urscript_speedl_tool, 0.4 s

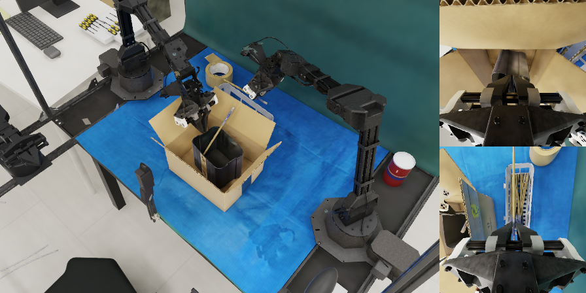R 116 908 921, -35 92 17, 70 14 70, 4. L -57 931 793, 21 94 -25, 65 5 75, 0. Camera 1074, 0 79 61, 100 0 0

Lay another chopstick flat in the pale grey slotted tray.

speedl(in_tool([-0.060, 0.018, 0.149, -0.06, -0.13, -0.01]), a=5) # right
rq_move(255) # right
speedl(in_tool([0.000, 0.000, 0.000, 0.00, 0.00, 0.00]), a=5) # left
rq_move(255) # left
